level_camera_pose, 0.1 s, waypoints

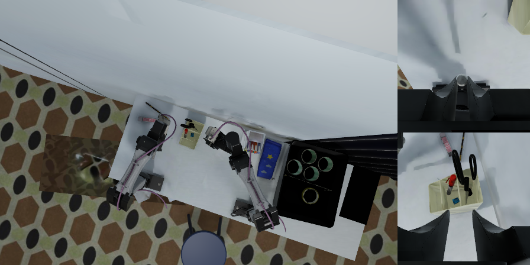R 30 1268 64, -78 44 44, 50 2 87, 35. L -220 1326 21, 2 99 16, 93 4 -37, 14. Camera 1471, -1 100 6, 100 1 0
R507817266422544544550502587035 L445831255502599516593504463014

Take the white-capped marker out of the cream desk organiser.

R498815271417543536540501592034 L435844248497600494592501462007
